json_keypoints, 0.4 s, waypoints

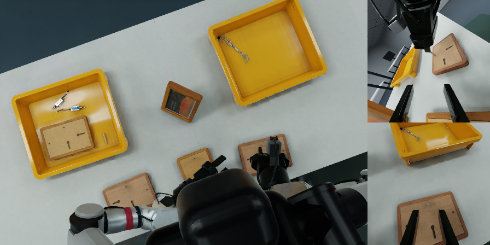R 125 -248 83, 56 -22 -80, -35 -94 2, 31. L 129 -97 84, 29 -91 -29, -72 -1 -69, 54. Camera 253 -4 1294, 5 -1 -100, -34 -94 -1
{"right": {"points": [57.8, -221.0, 178.4, 134.0, -223.9, 82.4, 116.1, -271.7, 83.2]}, "left": {"points": [94.5, 12.3, 118.9, 102.2, -97.3, 58.0, 155.9, -96.8, 109.3]}}

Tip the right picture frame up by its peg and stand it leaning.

{"right": {"points": [68.0, -222.9, 157.3, 143.6, -222.9, 60.8, 127.4, -271.0, 61.4]}, "left": {"points": [94.6, 12.0, 118.8, 102.2, -97.7, 57.8, 156.3, -97.2, 109.8]}}
